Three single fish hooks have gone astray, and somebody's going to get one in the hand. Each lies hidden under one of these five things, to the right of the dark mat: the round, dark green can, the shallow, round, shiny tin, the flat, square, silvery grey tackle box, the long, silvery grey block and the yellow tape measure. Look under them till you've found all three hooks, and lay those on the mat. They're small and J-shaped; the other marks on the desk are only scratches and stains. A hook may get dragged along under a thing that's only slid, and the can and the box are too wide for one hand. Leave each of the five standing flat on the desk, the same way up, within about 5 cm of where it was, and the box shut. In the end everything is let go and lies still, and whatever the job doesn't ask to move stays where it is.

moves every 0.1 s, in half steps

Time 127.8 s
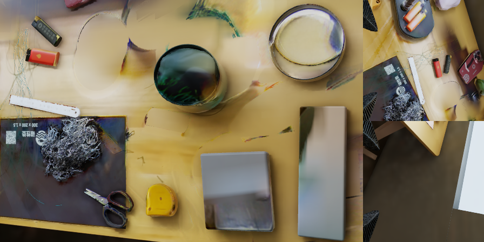C565 R561638270471559576593498537095e524595157 L309643243526584548589500454095e361593158

R471510501497490495495 L528502503500508500495
R440520499492478490494 L556502506500516502495
R397532498487464484485e539480471 L598506511498526501486e508490461
R377538497485456480487e552474474 L623508513498532501488e504484452
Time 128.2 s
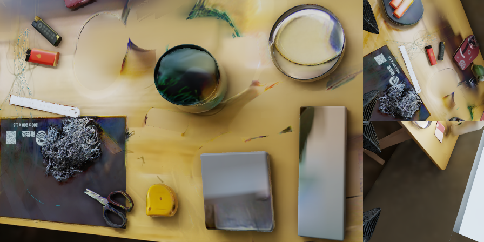C565 R547642271464565567585493552086e527594155 L323643246530584545582501443087e363592155

R364546490481450477480 L634512508495536503482
R365546494481450477485 L636510510498536501487
R362542498483450477480 L637508513498536501483e492486475
R363538502485450478485 L637508513498536501488e476482479
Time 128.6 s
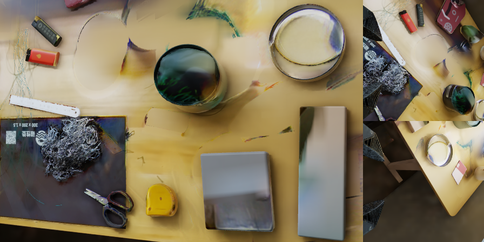C565 R521652269458580543561489579064e534592159 L349645249539585536566501425068e363591150

R363536502485452478480e530500568 L636510508497538503483
R363536502485452478485 L636510510498538501487
R365536503485450478480 L635506514498536501482
R367534505485452480486 L634504518500536502488e479504534
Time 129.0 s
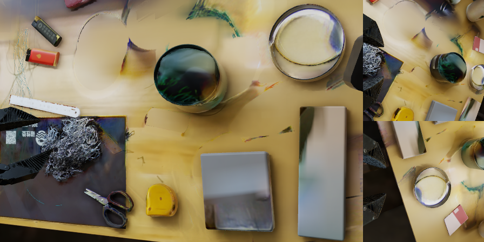C565 R494660268461590519530493595042e536593174 L375647251544587523545501411049e361591152

R374530509487456480486 L638502517500538500483e478506546
R375528511490460483492 L635504514500538502488
R394524510493470488494 L630506515500534502488
R413518509494478490500 L626504516500530500493
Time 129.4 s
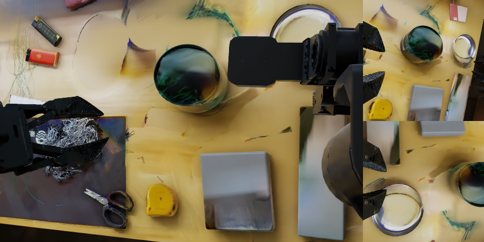C565 R473667269469595503505499600032e528595191 L401648254547587512523501403034e360593162

R453508506497488495500 L602504514498524500495
R480500505 L582504511498520500500e500508556
L544502507500510500500e493502533
L514500503
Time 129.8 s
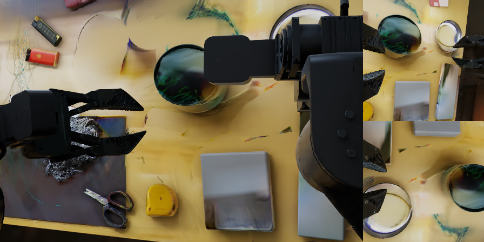C565 R469667269470595501502500600031e525595195 L414649256548587506512500401030e361595170

hold
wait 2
R496510507
R492520515
R493526511
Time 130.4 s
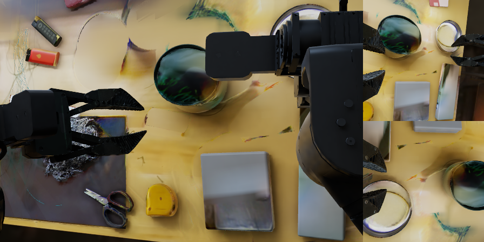C565 R468670271470595501502499600031e524595196 L414649256548587506512500401030e361595171

R495528505
R498530500
R499530498e503496511
R499518498498500500470e507494512
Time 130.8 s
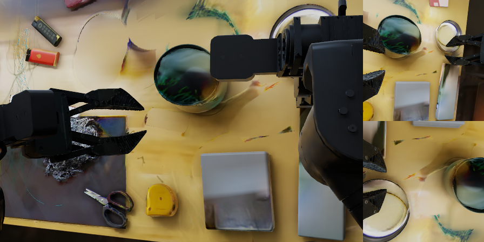C565 R467675271470595501501500600026e523595197 L414649256548587506512500401030e361595171

R506506501499500498470
R503498503500500498479
hold
R502478499
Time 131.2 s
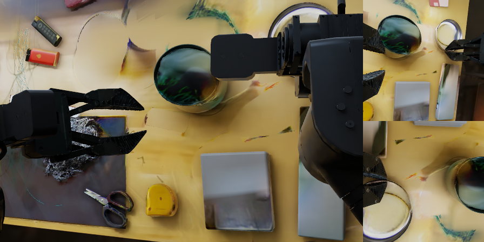C565 R468675271470596500501500600004e524595197 L414649256548587506512500401030e361595171

R502454500
R501452463
R505462425e543500445
R507488378e549502415
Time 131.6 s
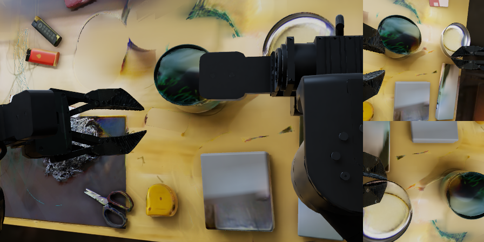C565 R468666263471596502502499600004e529594191 L414649256548587506512500401030e361595171

R509502362
R507508353
R507508353
R507506378
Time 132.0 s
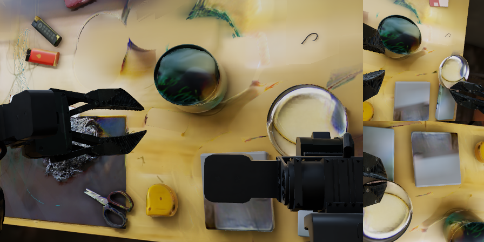C565 R470666237471596502502499600004e537593173 L414649256548587506512500401030e361595171

R505504400
R503502447
R502502476
hold
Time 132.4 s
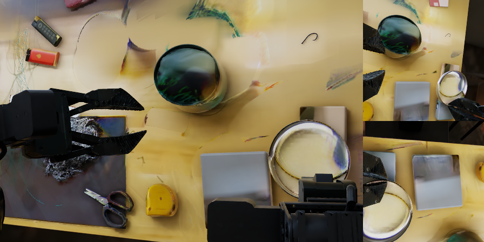C565 R470667228471596500501500600004e539591166 L414649256548587506512500401030e361595171

hold
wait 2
L525512515500498502500
L550522529499496506500
L591532546499494506500
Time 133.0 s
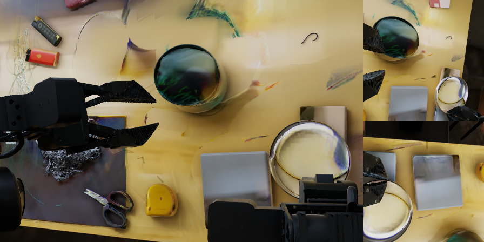C565 R470667227471596500501500600004e539591165 L420653260544589507516500401030e366597176

L611540557498492508500
L625542561498492508500
L622542564498492508500e589504595
L622542564498492508500e589492597
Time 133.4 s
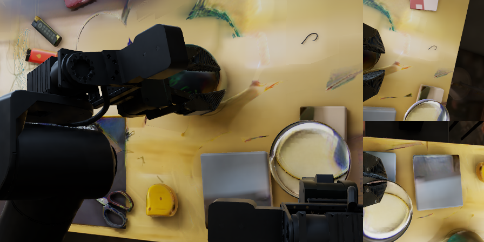C565 R470667228471596500501500600004e539591165 L442662272538592509523500403030e384599193

L617542567499492510500
L618542563498492510500
L615544560496490509500
L587534555499492510500
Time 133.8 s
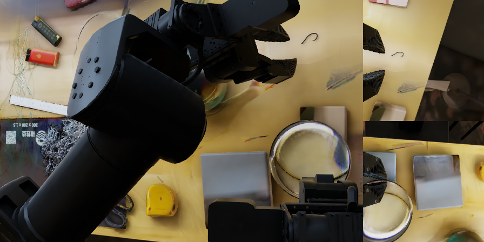C565 R470667228471596500501500600004e539591165 L465672282534594508530498405030e400592213

L560532557502492515500e521374668
L529520540503496513500e514400621
L501512535503494511500e510428581
L485502533504496509500e506456547
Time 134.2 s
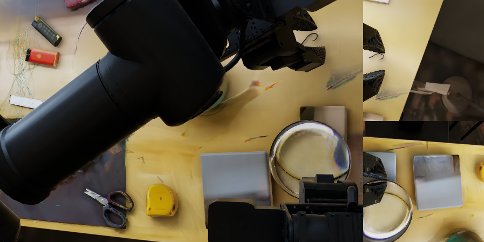C565 R470667228471596500501500600004e539591165 L472675287529595509533499405030e402580230

L488496522503500505500
hold
L505500497
L506498500
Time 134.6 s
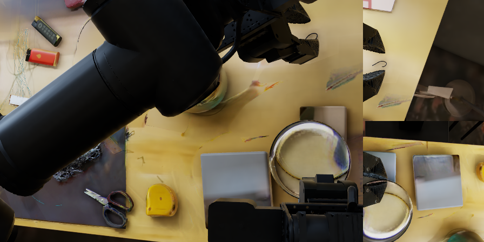C565 R470667228471596500501500600004e539591165 L470675288528596510533500406030e402578231

L506498500
L504498499
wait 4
L502502499500500500493
L503506497500500500493
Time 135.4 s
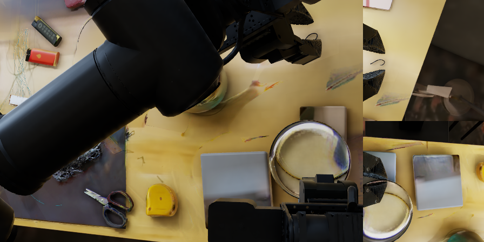C565 R470667228471596500501500600004e539591165 L471675288529595510533500405027e402578232

L501508496502500500494
L501506496
L500508494
L497510497e500492508
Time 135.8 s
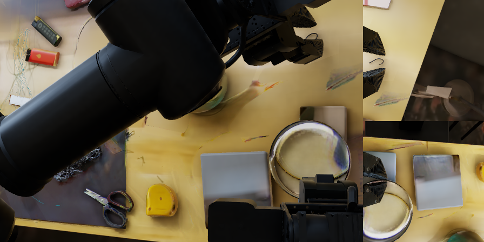C565 R470667228471596500501500600004e539591165 L472676287529595510532500405023e402578232

L496512499e501488511
L490508508
L491508504
L494510500
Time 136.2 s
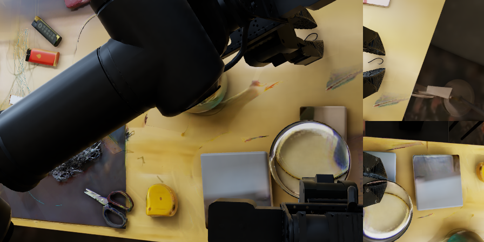C565 R470667228471596500501500600004e539591165 L472678288529595511532501405023e402577233

L494510499
L495512497
L500500500
L500500500
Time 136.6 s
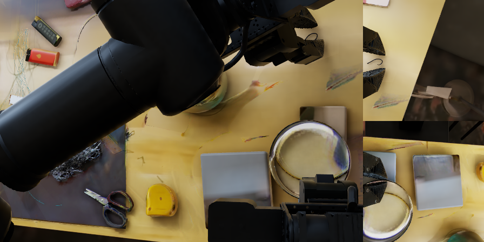C565 R470667228471596500501500600004e539591165 L472678288529595510533500405023e402576233

hold
L497502503
L497502503
L496502501e499514487
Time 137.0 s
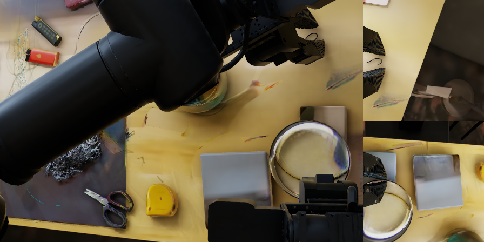C565 R470667228471596500501500600004e539591165 L471678289528595511532501405023e402575234

L496502501e498516485
L504502491
hold
L492500506
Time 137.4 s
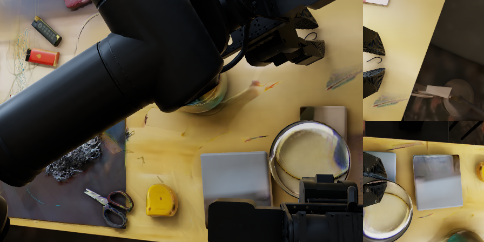C565 R470667228471596500501500600004e539591165 L472678288529595510532500405023e402575234

L490500506
L490500506
L490500508
L490500508
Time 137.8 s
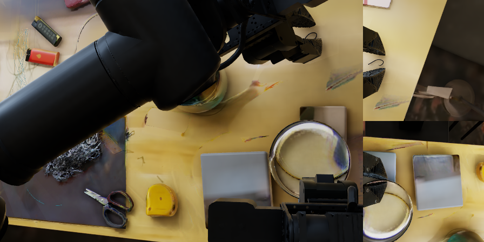C565 R470667228471596500501500600004e539591165 L471678288529595510532500405023e402575234

L488498507
L490504506
L495508505
L498510501502500500494
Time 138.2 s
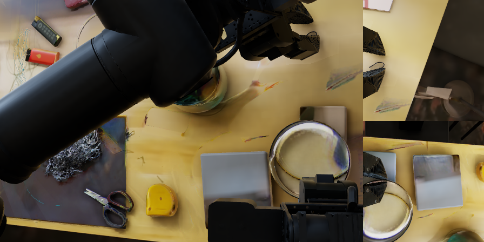C565 R470667228471596500501500600004e539591165 L470678290529595511532501405023e402575234

L494506499500500500494
L493502496500500500478
L493502496500500502480
L492504498500500502487
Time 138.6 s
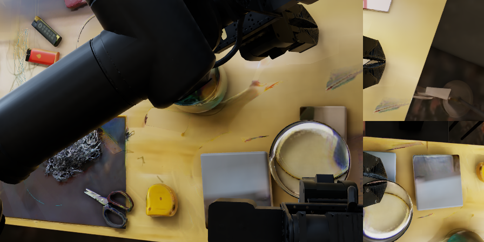C565 R470667228471596500501500600004e539591165 L471678290530595511532501405001e401575234

L492506498
L493506496
L493506496
L500500500
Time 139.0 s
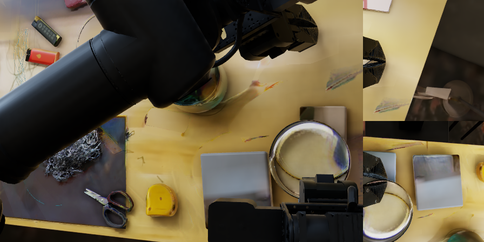C565 R470667228471596500501500600004e539591165 L471678290530595511532501405000e401575234

hold
hold
hold
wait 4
L498496500500500498520
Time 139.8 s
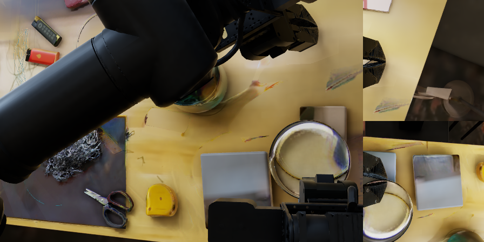C565 R470667228471596500501500600004e539591165 L470678290529595511532501405001e402575234

L498492500500500498520
L498492500500500500529
L500490502500500500519
L497490503500500500511
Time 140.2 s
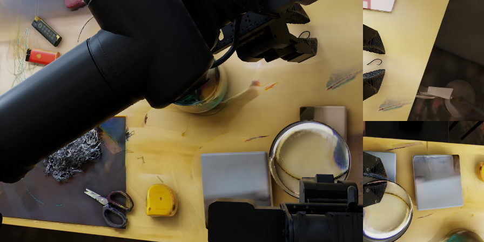C565 R470667228471596500501500600004e539591165 L469677289528595510532501405029e400575235

L495492503500498500505
L497494503
L503496505
L503496503
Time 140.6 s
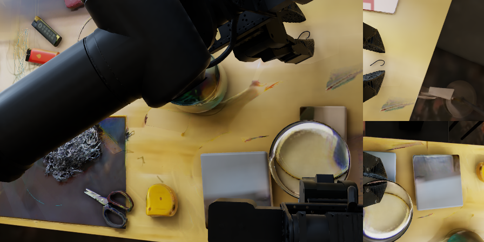C565 R470667228471596500501500600004e539591165 L468677289528596510532501405032e400575235

L503496503
L503496503
hold
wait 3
L500502498499500498491
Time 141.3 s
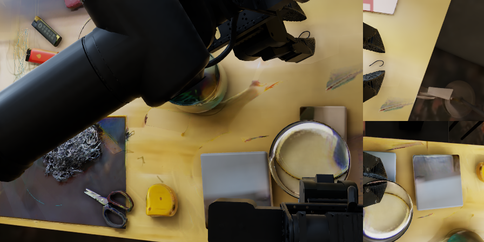C565 R470667228471596500501500600004e539591165 L469676290529595511533501405031e399575235

L499504496498500500491
L496508493500500500493
L496506493
L497508495
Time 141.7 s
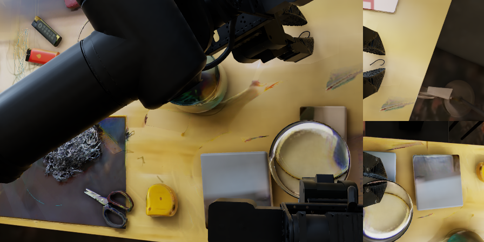C565 R470667228471596500501500600004e539591165 L468677289529595511533501405024e398575234

L499508498
L499510498
L501510496
L501510496
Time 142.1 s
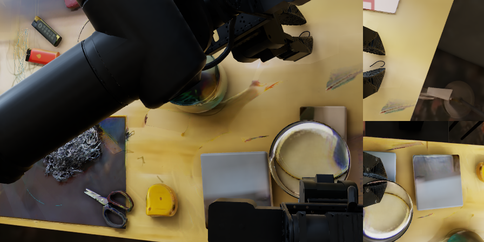C565 R470667228471596500501500600004e539591165 L468678290529595511533501406024e399576234

L503510495
L500512494
L498514493
L500500500500500500500
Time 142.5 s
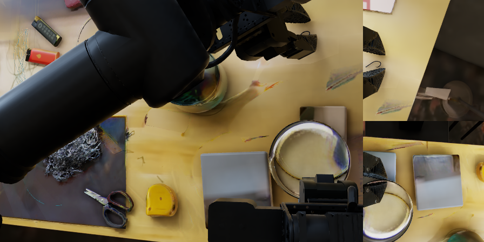C565 R470667228471596500501500600004e539591165 L469678290530595511533501405024e400576234

L500500500
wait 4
L497502495
L496500493
L494500490
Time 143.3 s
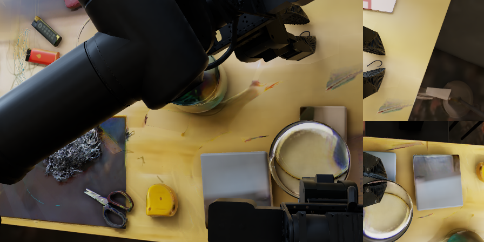C565 R470667228471596500501500600004e539591165 L469678289530595511533501405024e399576234

L494500492
L497500495
L499502498
hold
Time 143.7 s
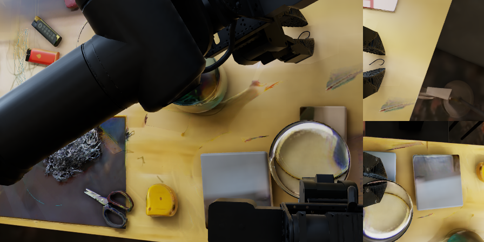C565 R470667228471596500501500600004e539591165 L468678289530595511533501405024e398576234

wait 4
L499500498500500500493
L499500498500500500493
L498500500500500500478
L498502501500500500481
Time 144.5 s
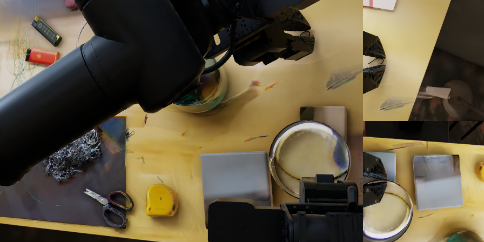C565 R470667228471596500501500600004e539591165 L468678288530595511533501405011e397576234

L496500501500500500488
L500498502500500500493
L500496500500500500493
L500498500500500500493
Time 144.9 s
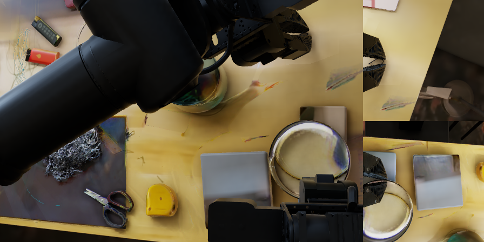C565 R470667228471596500501500600004e539591165 L468678288530595511533501406009e396576234

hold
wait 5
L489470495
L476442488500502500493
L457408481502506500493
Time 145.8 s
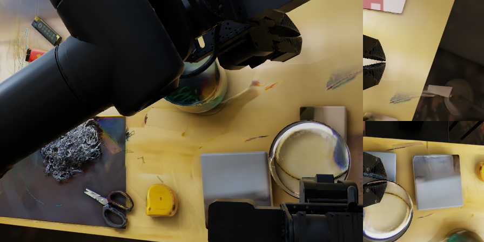C565 R470667228471596500501500600004e539591165 L464671285530595510532500405002e389575234

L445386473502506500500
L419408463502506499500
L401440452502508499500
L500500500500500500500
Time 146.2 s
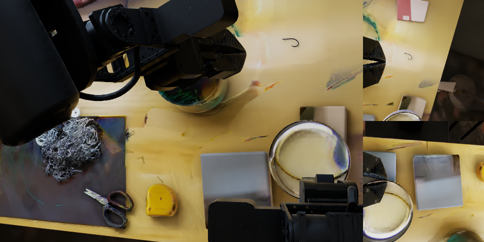C565 R470667228471596500501500600004e539591165 L450656280530595510529501404000e369572233

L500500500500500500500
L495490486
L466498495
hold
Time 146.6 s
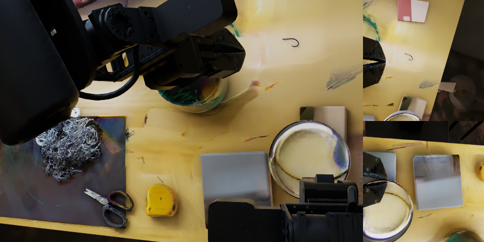C565 R470667228471596500501500600004e539591165 L449656279530595510528501404000e370572233

hold
hold
L508510500501518504514
L515520504500534508509
L521534514502554515519
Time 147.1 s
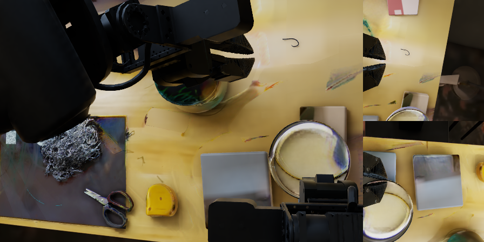C565 R470667228471596500501500600004e539591165 L453659278529596504511500401009e373568237

L523544522503566519513
L528558526505570522521
L531568531505566520515
L532566527502548515512
